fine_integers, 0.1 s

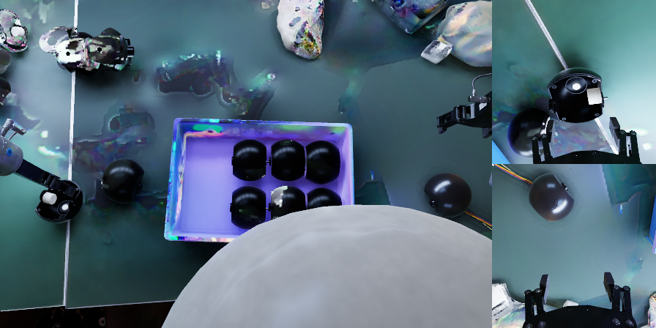R 354 -353 187, 0 0 -100, 16 99 0, 70. L 321 407 76, -8 -15 -99, 42 89 -16, 71. Camera 110 44 899, 27 -1 -96, -5 -100 0
35386,-35331,18658,-2445,-31309,-57,7001,32122,40726,7581,-6767,-30125,2475,7060

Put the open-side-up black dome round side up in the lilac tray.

35391,-35316,18652,-2439,-31323,-61,7060,32200,40424,6846,-5717,-30400,2522,7060
